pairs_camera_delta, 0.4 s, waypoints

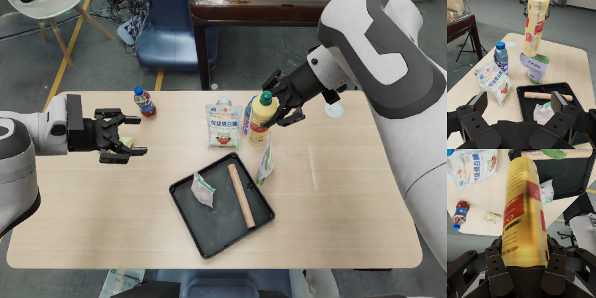R 98 -90 619, -67 46 58, 28 88 -38, 51. L -206 -34 619, 83 -2 55, 32 83 -45, 85. Camera 895, -1 -39 -92

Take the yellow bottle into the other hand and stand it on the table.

R: position x=-87 y=+7 z=-24 rotation rx=+0.0 ry=+0.4 rz=+1.5 grip=-40 | L: position x=+48 y=-11 z=-13 rotation rx=+7.4 ry=+11.8 rz=+3.8 grip=+1
